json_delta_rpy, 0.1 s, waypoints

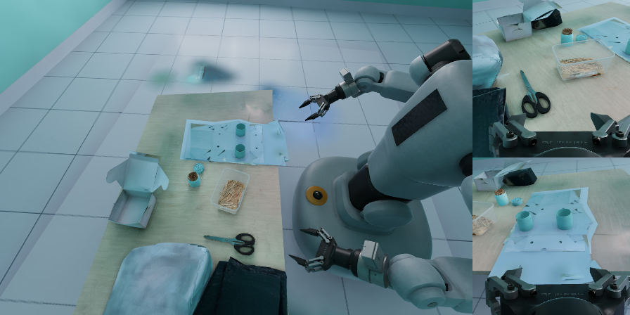R 301 -329 146, 77 30 -56, 26 -95 -15, 95. L 324 269 158, 75 -29 -60, -38 -92 -3, 89. Camera 484 463 877, 9 -56 -83, -99 -17 0

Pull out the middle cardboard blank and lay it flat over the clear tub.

{"right": {"position": {"x": 4.7, "y": -12.1, "z": -17.5}, "rotation": {"roll": 8.2, "pitch": 2.1, "yaw": -0.8}, "grip": 0.84}, "left": {"position": {"x": 17.5, "y": -61.8, "z": -4.4}, "rotation": {"roll": 1.4, "pitch": 1.3, "yaw": -4.5}, "grip": 0.76}}
